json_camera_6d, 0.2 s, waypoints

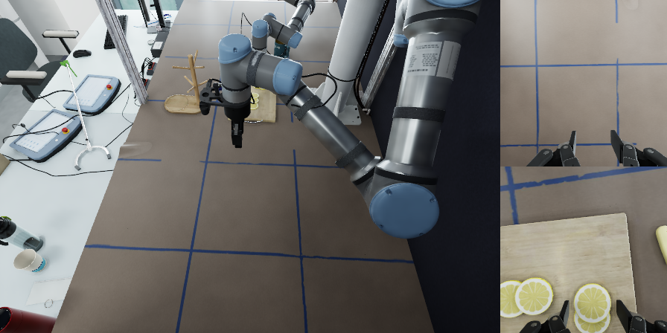R 44 -461 1500, 0 58 81, 18 -80 57, 72. L -36 -88 865, 0 58 81, 5 -81 58, 56. Camera 999, 0 -58 -82
{"right": {"position": [0.044, -0.461, 1.500], "rotation": [-0.984, -0.146, 0.104, 0.179, -0.802, 0.570], "gripper": 0.072}, "left": {"position": [-0.036, -0.088, 0.865], "rotation": [-0.999, -0.043, 0.031, 0.053, -0.813, 0.581], "gripper": 0.056}}

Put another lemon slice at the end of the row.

{"right": {"position": [0.044, -0.458, 1.504], "rotation": [-0.984, -0.143, 0.103, 0.177, -0.803, 0.569], "gripper": 0.072}, "left": {"position": [-0.036, -0.088, 0.865], "rotation": [-0.999, -0.043, 0.032, 0.053, -0.812, 0.581], "gripper": 0.056}}
